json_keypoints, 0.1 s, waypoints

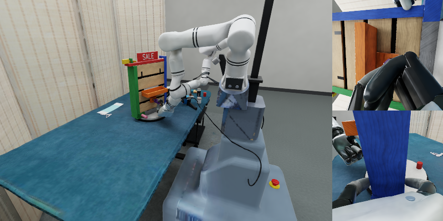R 442 -135 87, 17 95 -25, 98 -19 -5, 61, tips -4 84 134, -14 135 153, -15 87 76, -34 79 72, -51 80 66. L 412 10 112, 78 -56 28, 25 -14 -96, 11, tips 0 96 116, 21 112 147, 21 87 84, 37 78 73, 54 80 67. Camera 1 906 486, 34 -85 -40, -93 -37 -1
{"right": {"points": [421.6, -249.1, 117.4, 403.0, -127.2, 88.9, 481.9, -142.6, 85.0], "thumb": [-4.1, 84.1, 134.5], "index": [-13.8, 134.7, 152.9], "middle": [-15.4, 86.8, 76.4], "ring": [-34.2, 78.7, 72.5], "little": [-51.4, 80.2, 66.2]}, "left": {"points": [318.5, 77.2, 78.5, 416.2, 8.3, 97.3, 408.4, 12.6, 127.3], "thumb": [0.2, 95.7, 115.8], "index": [21.0, 111.9, 146.5], "middle": [21.2, 86.7, 83.7], "ring": [37.0, 77.6, 72.6], "little": [54.4, 80.3, 67.3]}}

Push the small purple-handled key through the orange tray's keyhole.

{"right": {"points": [420.0, -242.9, 116.9, 400.5, -121.7, 89.0, 475.0, -134.3, 84.7], "thumb": [-4.2, 83.8, 134.8], "index": [-13.9, 134.3, 152.9]}, "left": {"points": [321.1, 73.0, 79.2, 418.8, 6.6, 102.7, 413.9, 9.2, 121.9], "thumb": [0.4, 95.4, 116.5], "ring": [37.0, 77.7, 72.5]}}
